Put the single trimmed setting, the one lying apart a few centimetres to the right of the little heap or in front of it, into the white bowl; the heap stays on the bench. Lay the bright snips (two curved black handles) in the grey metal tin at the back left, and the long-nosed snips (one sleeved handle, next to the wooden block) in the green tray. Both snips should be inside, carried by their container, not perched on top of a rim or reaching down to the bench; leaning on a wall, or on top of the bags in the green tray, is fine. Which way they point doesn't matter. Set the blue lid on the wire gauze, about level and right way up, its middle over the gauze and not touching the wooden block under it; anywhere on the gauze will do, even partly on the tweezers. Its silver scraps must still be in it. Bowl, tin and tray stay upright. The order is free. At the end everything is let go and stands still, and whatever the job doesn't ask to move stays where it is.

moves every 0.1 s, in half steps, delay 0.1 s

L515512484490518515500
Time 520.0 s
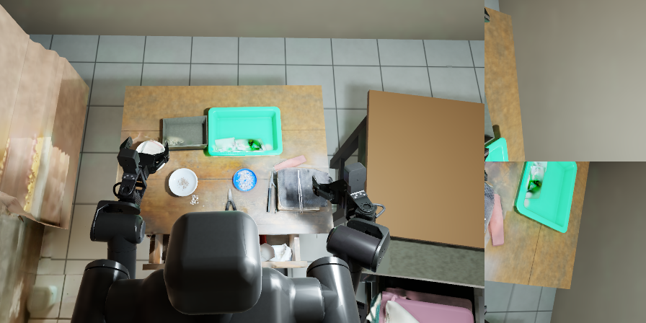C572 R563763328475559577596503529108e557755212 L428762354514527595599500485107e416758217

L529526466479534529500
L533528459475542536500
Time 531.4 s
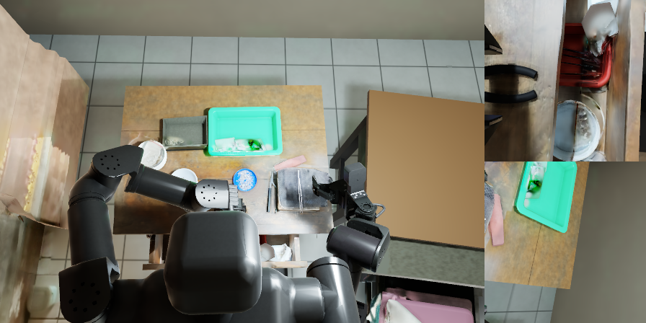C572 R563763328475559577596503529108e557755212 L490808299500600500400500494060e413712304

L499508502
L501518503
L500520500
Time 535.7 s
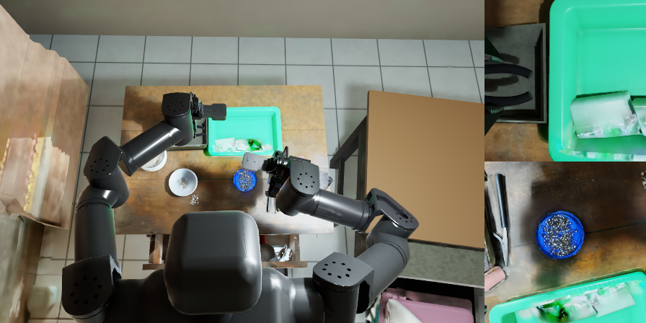C572 R520787327483598512516491598108e589729276 L454801373500600500503500400040e417717302

R453522510489466476500e441482571 L493550503
R458522506490470479500 L501534498
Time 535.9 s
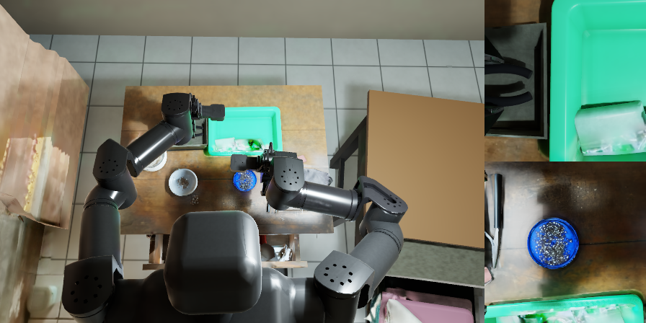C572 R515789328490599506503495600108e584726284 L453806374500600500504500400040e421719302

R464516508493474481500 L501522498
R481508507496486491500 L502512501
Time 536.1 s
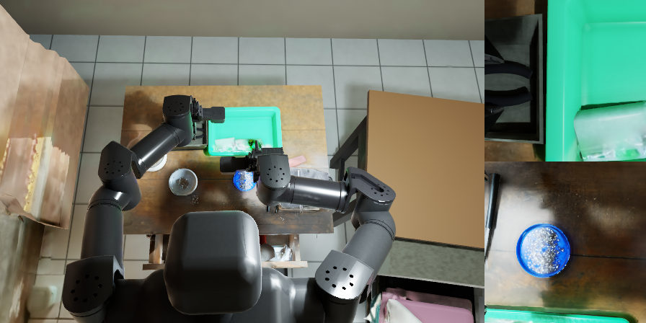C572 R511791328497600501493499600108e578725289 L453810374500600500504500400040e423720302

R494502506 L502508501
L502504501
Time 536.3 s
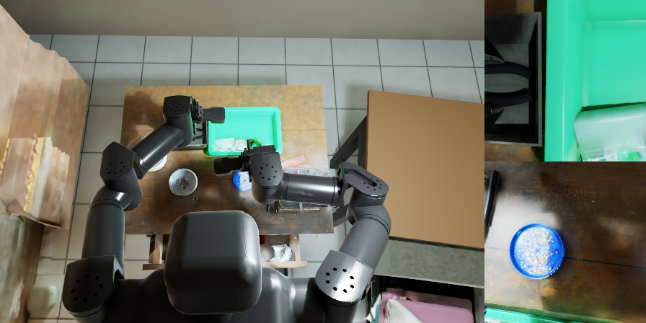C572 R509792328499600500489500599108e576724292 L453811374500600500504500400040e424720302

hold
hold
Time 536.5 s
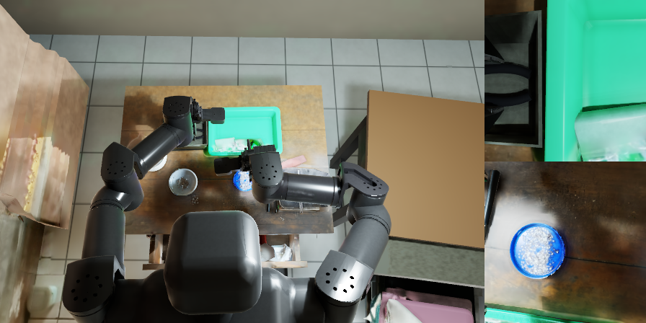C572 R509792328500600500489500599108e576724292 L452811374500600500504500400040e424721302

hold
hold
hold
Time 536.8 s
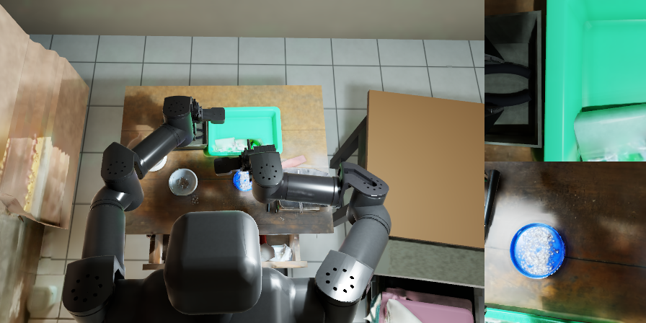C572 R509792328500600500489500599108e576724292 L453811374500600500504500400040e425721302

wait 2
R483514504500476500493 L500500500500500500514
R467530507500452500493 L500500500500500500512
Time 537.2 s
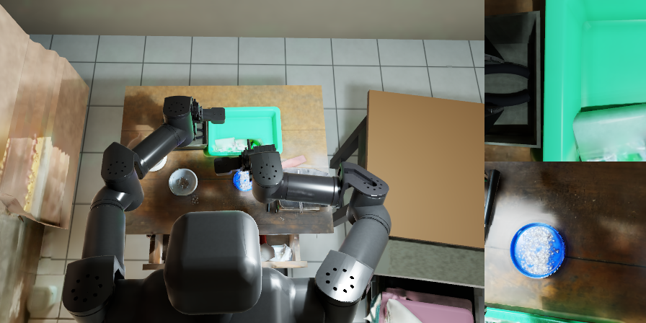C572 R508792329499600500485500599108e576724292 L453811374500600500504500400040e425721302

R467544507501444498494 L500500500500500500509
R472550506501444498500
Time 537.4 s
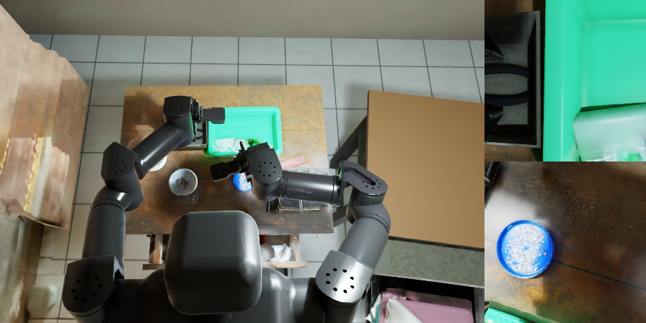C572 R504796329499600500466500594102e575723292 L453811374500600500504500400049e425721302

R485556502499454497500 L500472500
R494560501499464497500 L500444500
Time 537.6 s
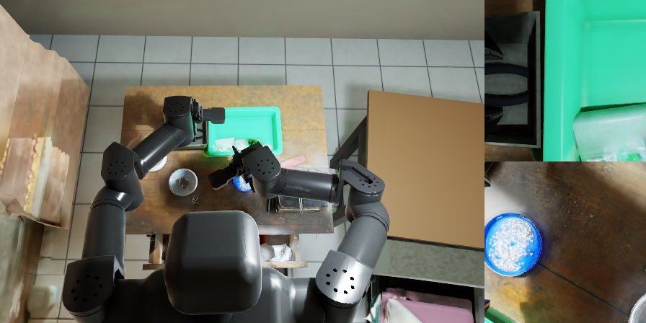C572 R502801330499600500449499586101e574723293 L453810374500600500504500400050e424720302

R498552499498482499500 L486412508500492500500
R503542499 L474398512500482500500
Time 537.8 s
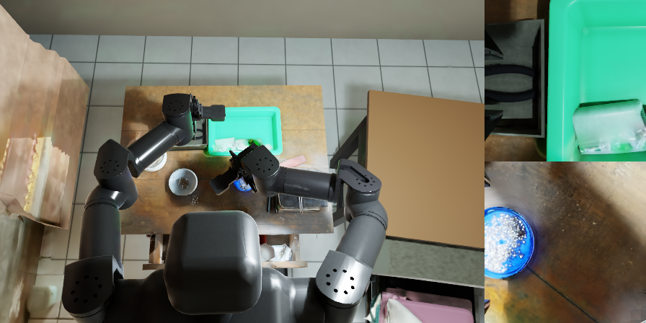C572 R501807330500600500439500580101e573724293 L453804374500600499505499400050e420718302

R500524496 L453394522503474499500
R500512493 L436398526503470499500
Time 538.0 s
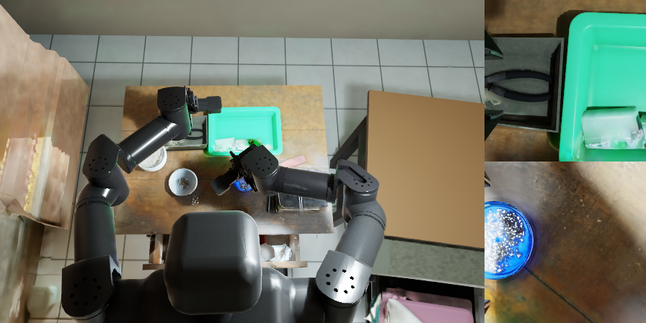C572 R501810331500600500439500579101e572724293 L449794375500600499513499401050e415714304

R498504496 L435412525502472501500
R498504496 L446424522502476501500
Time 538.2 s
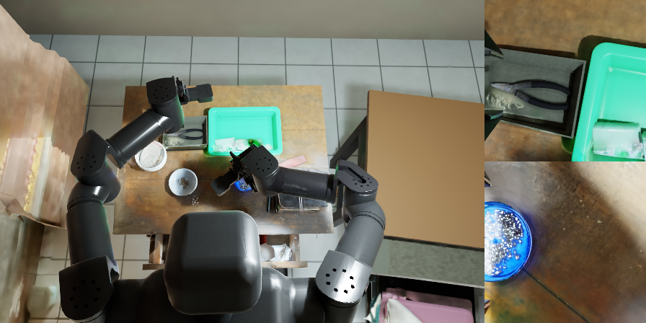C572 R501810331500600500439500579101e572725293 L442784377500600500524500403050e411709304

R499504494 L462446516500484500500
R499502494 L469460511500488500500
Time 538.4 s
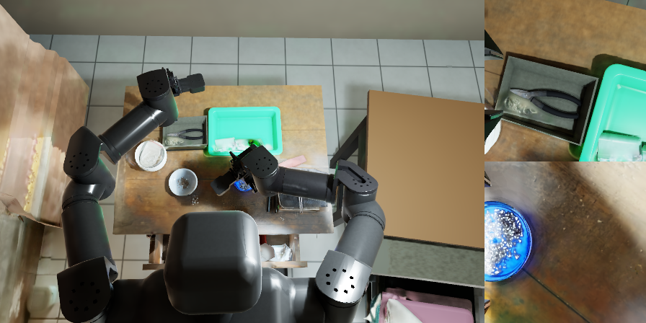C572 R501810331500600500439500579101e572725293 L438777379500600500531500405050e409706305

L481480504500492500500
L492492502
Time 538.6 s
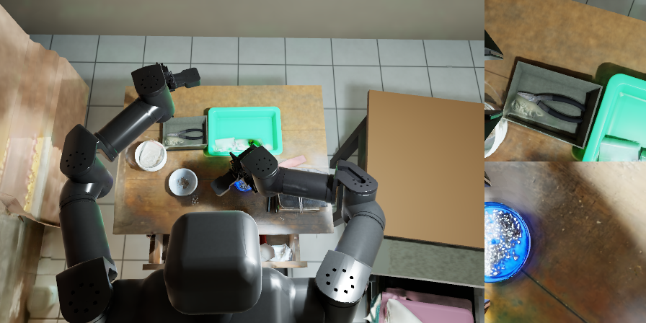C572 R501811330500600500439500579101e572725293 L436774380500600500534500406050e409704305

hold
hold
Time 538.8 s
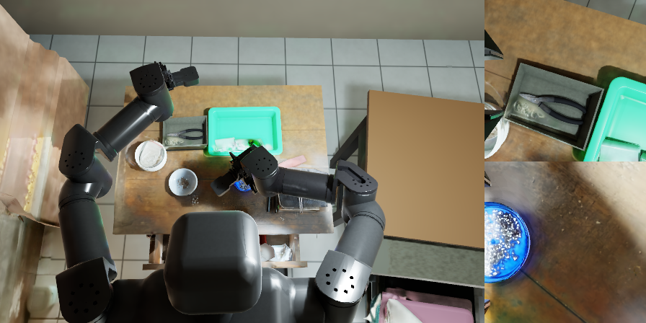C572 R501811330500600500439500579101e572725293 L435774380500600500535500406050e408704305

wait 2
R500506500
R498512499
R498516499
R500516500
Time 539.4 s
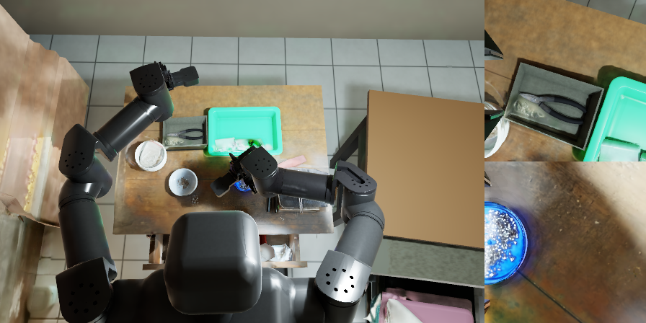C572 R501812330500600500439500579101e571725293 L435774380500600500535500406050e408704305

R500512500
R500510500
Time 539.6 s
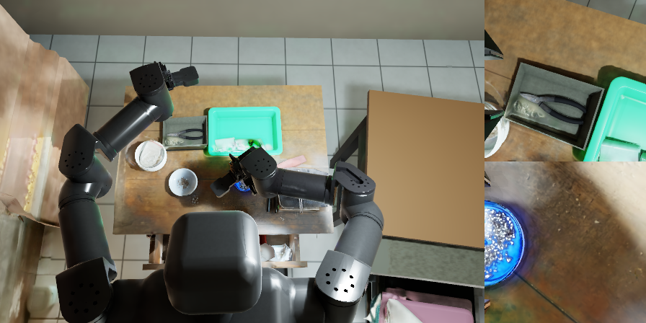C572 R501813330500600500439500579101e571726293 L435774380500600500535500406050e408704305

R499506502502500501460
R501502503500500500460
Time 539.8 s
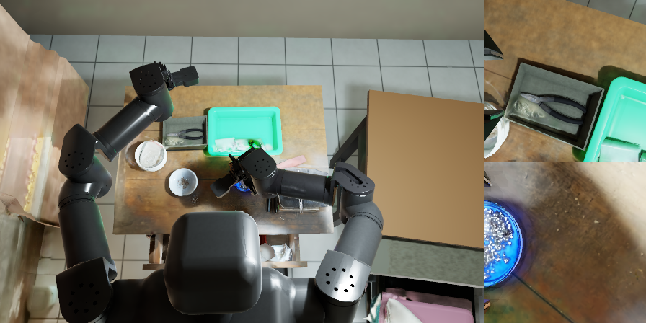C572 R501814330500600500439500579098e571726293 L435774380500600500535500406050e408704305

R502500501500500500460
R502500501501500498460
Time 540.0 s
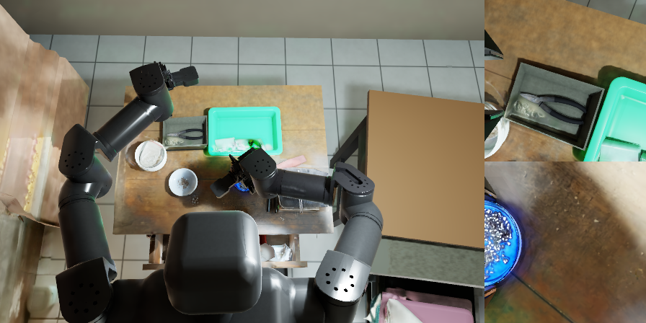C572 R501814330499600500439500579082e571727292 L435774380500600500535500406050e408704305

R502500501501500498460
R502500501500500500460
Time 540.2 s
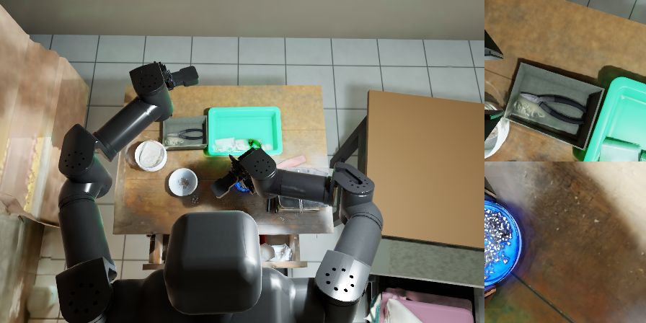C572 R501814330500600500439500579082e571727292 L435774380500600500535500406050e408704305

R502492501
R502484501
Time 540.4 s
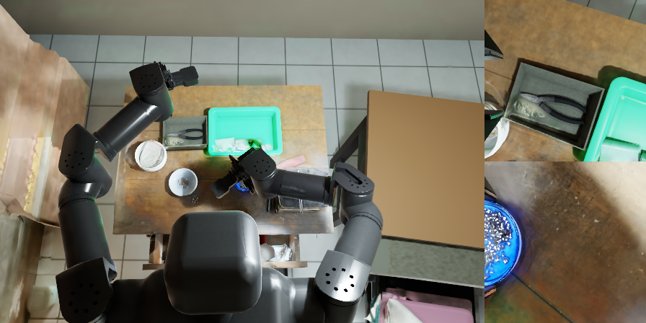C572 R501814330500600500439500579082e571726292 L435774380500600500535500406050e408704305

R501466503
R500452504
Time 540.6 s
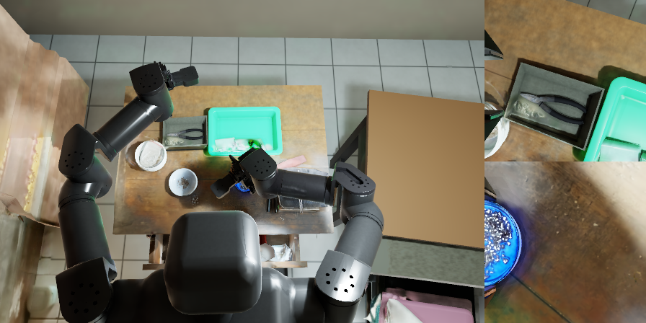C572 R501813329500600499439501579082e571726293 L435774380500600500535500406050e408704305

R497446508
R498446506
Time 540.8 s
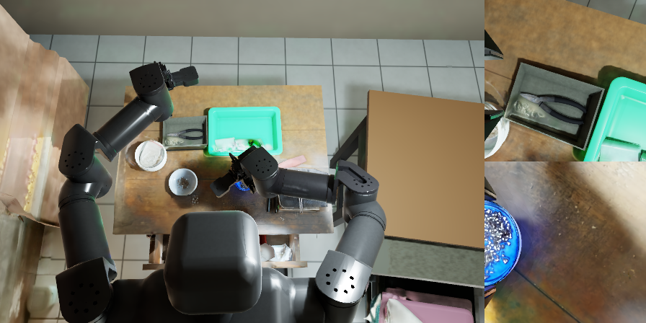C572 R501808329500600499439501579082e573724293 L435774380500600500535500406050e408704305

R498466506
R498486506
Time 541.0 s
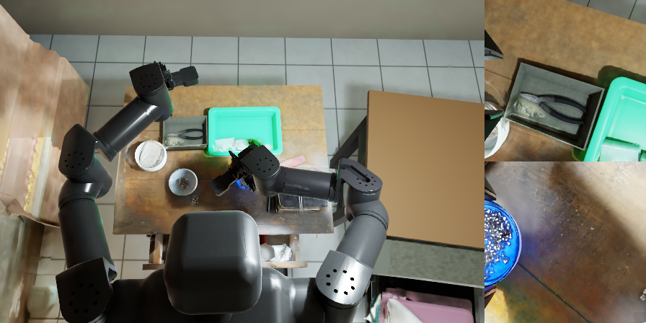C572 R501804329500600499439500579082e574723294 L435774380500600500535500406050e408704305

R501496503
hold
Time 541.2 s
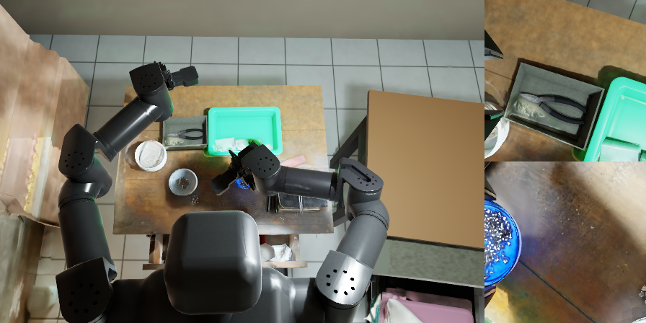C572 R501803330500600500439500579082e574722294 L435774380500600500535500406050e408704305

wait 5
R518494497500502500490
R537488495500504500490
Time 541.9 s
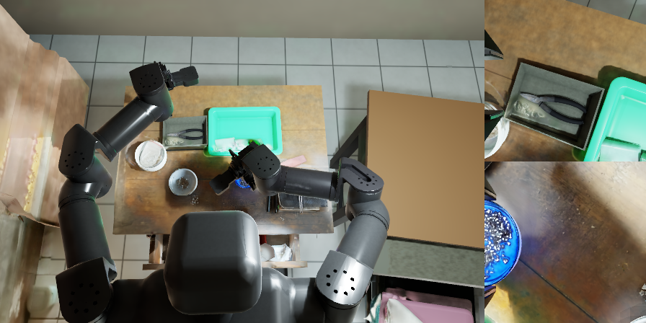C572 R501802330500600500439500579082e575722294 L435774380500600500535500406050e408704305

R557484496500508500490
R565480494500508500490
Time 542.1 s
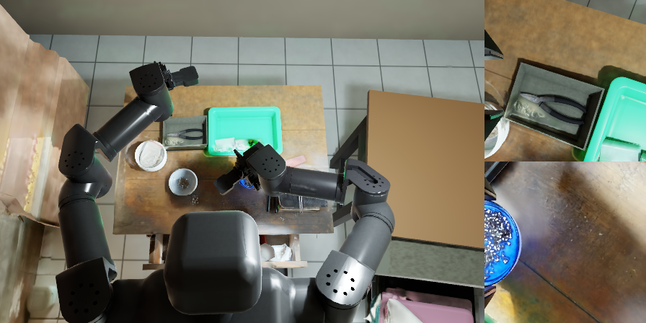C572 R506801329500600500440500580082e579721292 L435774380500600500535500406050e408704305

R581480492500510500490
R589482490500512500490
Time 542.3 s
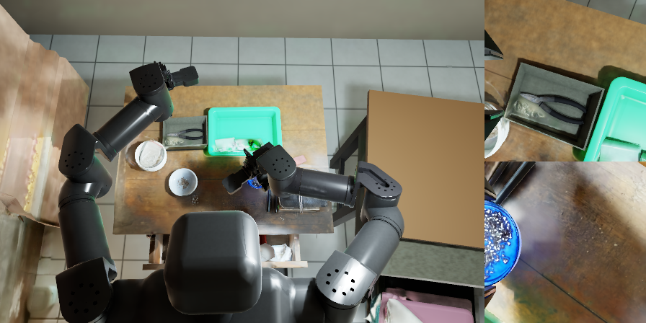C572 R513799329500600500443500582082e585718289 L435774380500600500535500406050e408704305

R602490489500514500490
R607500485500512500490
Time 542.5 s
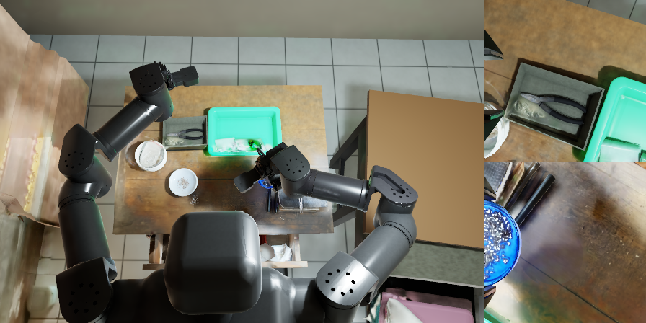C572 R523797328500600500447500585082e592715284 L435774380500600500535500406050e408704305

R610504484500512500490
R610502484498514499490e557476432
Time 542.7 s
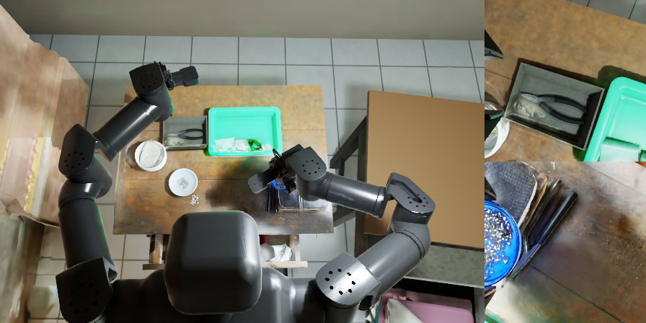C572 R534797327500600501451499587082e598712278 L435774380500600500535500406050e408704305

R601502486498514499490e548478436
R592504485500512500490
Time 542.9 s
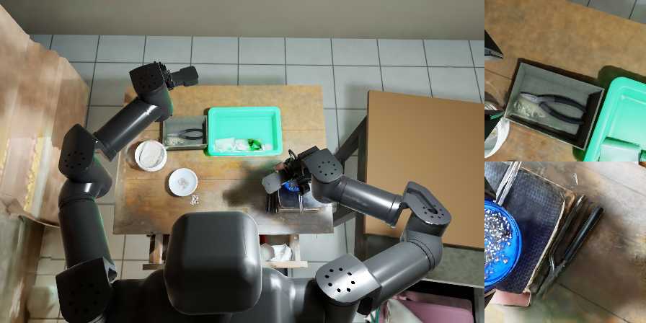C572 R545796326500600501455499589082e604710272 L435774380500600500535500406050e408704305

R577508487500508500490
R569512489
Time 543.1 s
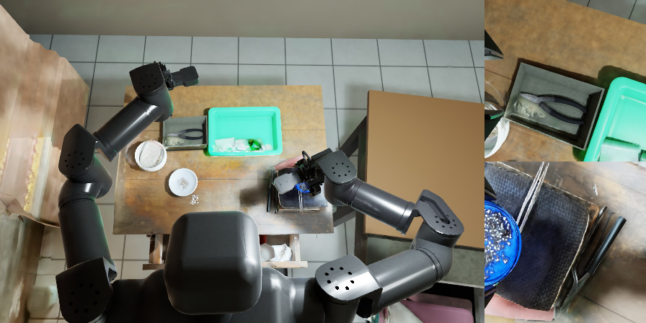C572 R553797325500600501458499591082e608707267 L435774380500600500535500406050e408704305

R542524494
R525536494
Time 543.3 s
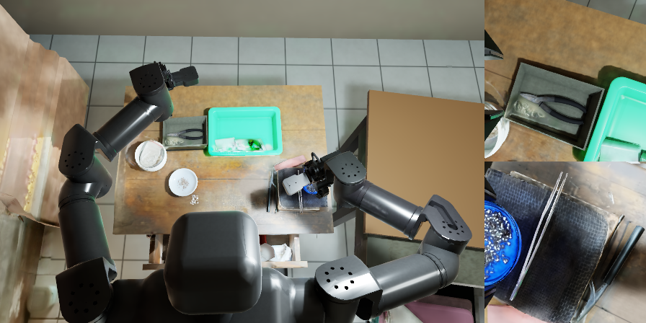C572 R559798324500600501459499591082e609705264 L435774380500600500535500406050e408704305

R506532494
R502522494
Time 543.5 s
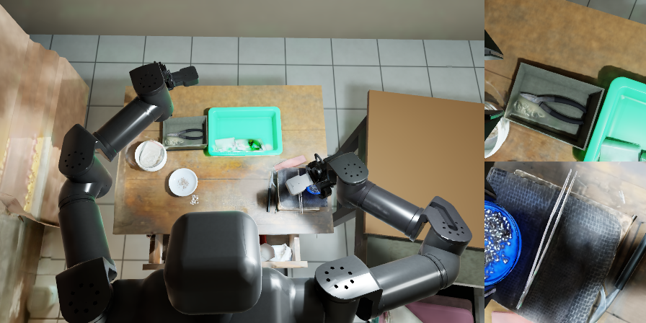C572 R561801324500600501460499591082e610706263 L435774380500600500535500406050e408704305

R499514497
R498512496
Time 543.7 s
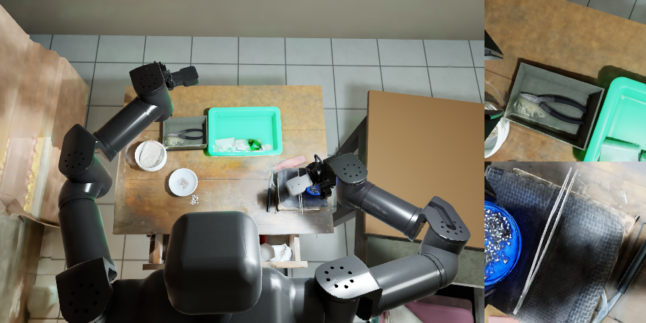C572 R561802324500600501460499592082e609706264 L435774380500600500535500406050e408704305

R498508496
R499506497
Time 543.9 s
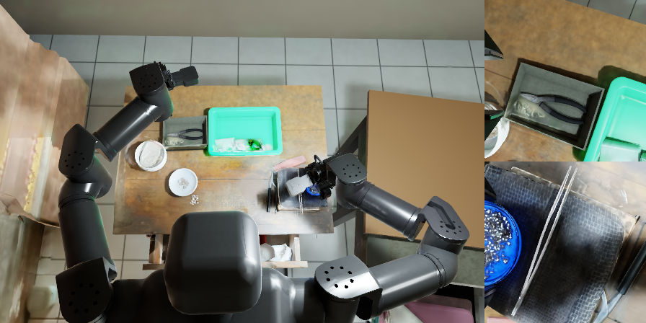C572 R561803324500600501460499591082e609706264 L435774380500600500535500406050e408704305

R501504498
R499504497
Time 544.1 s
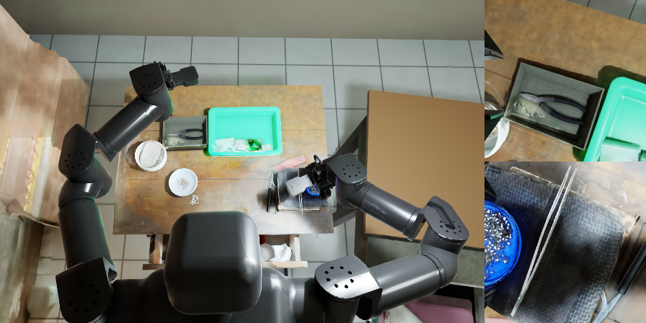C572 R561803324500600501460499591082e609707264 L435774380500600500535500406050e408704305

R499504497
hold
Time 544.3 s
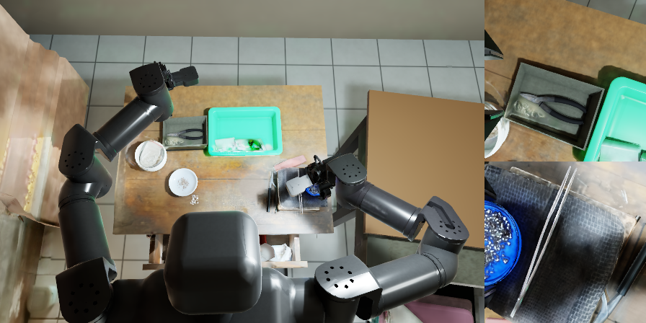C572 R561803324500600501459499591082e609707264 L435774380500600500535500406050e408704305

hold
hold
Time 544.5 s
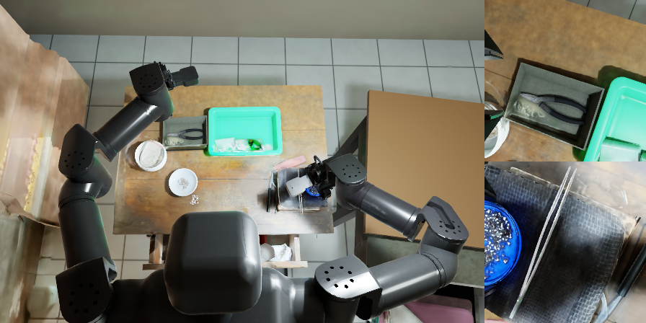C572 R561803324500600501459499591082e609707264 L435774380500600500535500406050e408704305

hold
R500500500500500500516
R500500500500500500516
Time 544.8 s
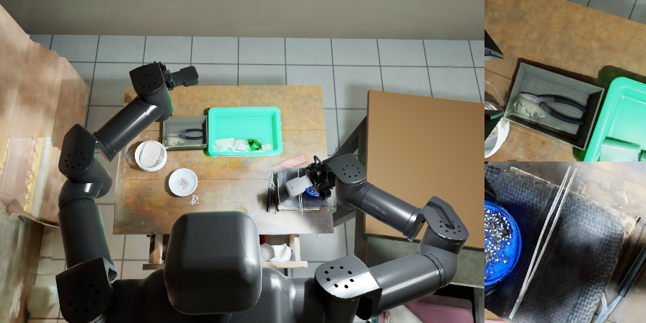C572 R561804324500600501459499591082e609707264 L435774380500600500535500406050e408704305

R500500500500500500514
R500500500500500500506
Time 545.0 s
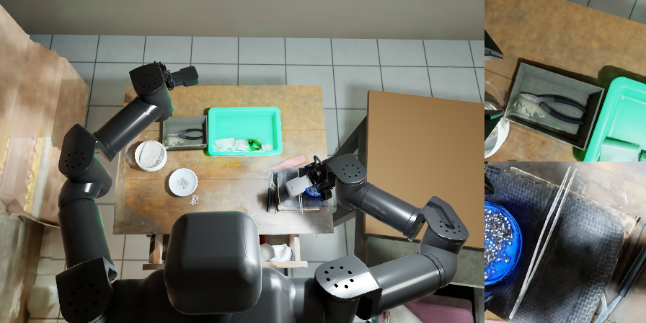C572 R561804324500600501459499591094e609707264 L435774380500600500535500406050e408704305

hold
hold
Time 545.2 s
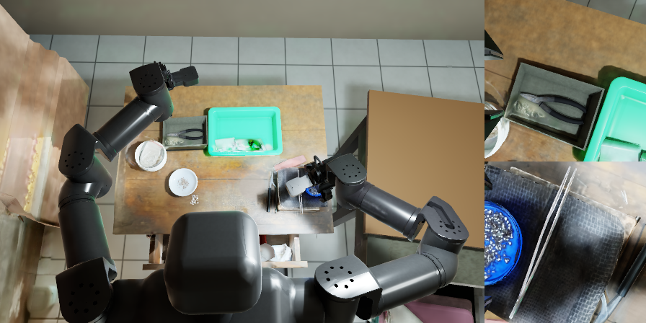C572 R561804324500600501459499591097e609707264 L435774380500600500535500406050e408704305

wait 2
R494472498498498499500
R489444495498496499500
R459446490498470496460
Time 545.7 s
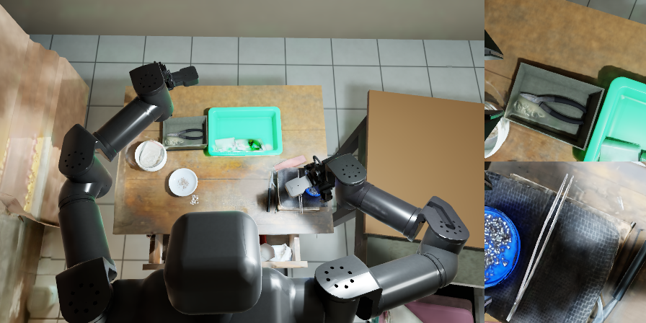C572 R560801322501600499458501591097e609706264 L435774380500600500535500406050e408704305

R434464482495446492460
R413484473494436491460
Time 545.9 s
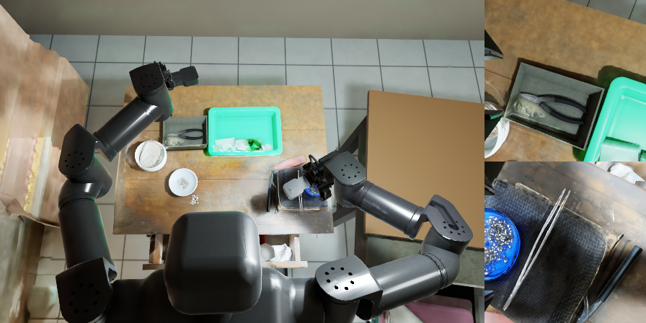C572 R556796321503600498446504584080e609705265 L435774380500600500535500406050e408704305

R413494473494438491460
R409498471494438491460
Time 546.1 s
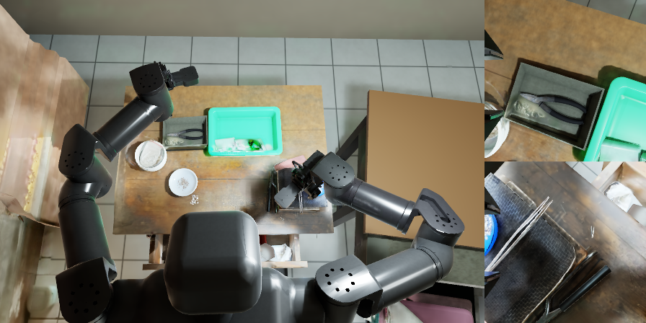C572 R548795318508600496429508570052e606707269 L435774380500600500535500406050e408704305

R411496472494438491472
R412498470492436490487e444536555
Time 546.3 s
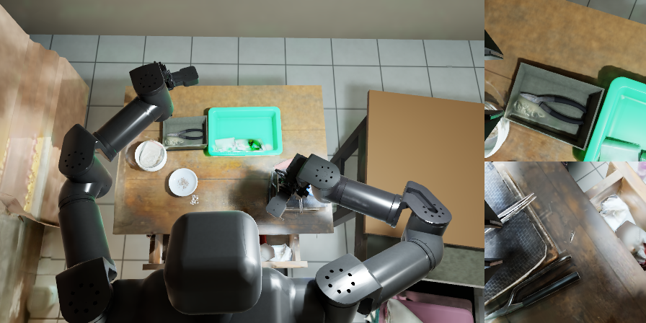C572 R539795314512599496415513551026e602710275 L435774380500600500535500406050e408704305

R415500474492436490500e437534557
R430526479494454494500
